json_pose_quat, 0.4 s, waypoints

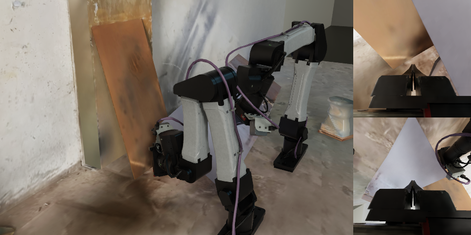R 138 0 187, 35 10 -93, 54 79 29, 0. L 344 109 41, 81 -52 -25, -55 -84 -4, 0. Camera -260 922 631, 50 -78 -39, -84 -54 -1
{"right": {"position": [0.138, 0.000, 0.187], "rotation": [0.153, 0.306, 0.934, 0.104], "gripper": 0.000}, "left": {"position": [0.344, 0.109, 0.041], "rotation": [0.161, 0.756, -0.237, 0.589], "gripper": 0.000}}

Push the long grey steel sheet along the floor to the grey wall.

{"left": {"position": [0.340, 0.078, 0.056], "rotation": [0.194, 0.729, -0.272, 0.598]}}
